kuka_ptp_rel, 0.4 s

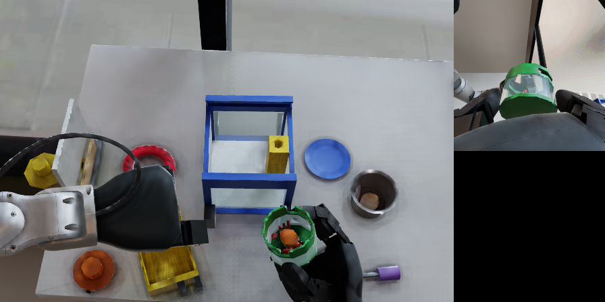R joints 0 -34 57 0 75 -47 1, 230 -69 160, 15 61 78, 99 -15 -7, 57, tips -19 51 130, -21 118 124, -50 42 51. L joints -54 78 -58 -22 31 -33 6, 231 84 167, 29 -12 -95, -11 -99 9, 35, tips -4 53 122, -1 99 124, 41 35 57. Camera 6 4 773, 49 1 -87, 1 -100 -1

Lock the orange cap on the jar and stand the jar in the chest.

R: GRIP(39.6)
L: PTP_REL {A1 11.02, A2 9.29, A3 -0.36, A4 -3.79, A5 7.49, A6 11.18, A7 8.04}
L: GRIP(48.7)
L: SET_thumb({thumb_x 0.4, thumb_y -1.8, thumb_z 0.3})
L: SET_index({index_x 0.6, index_y 2.4, index_z 0.5})
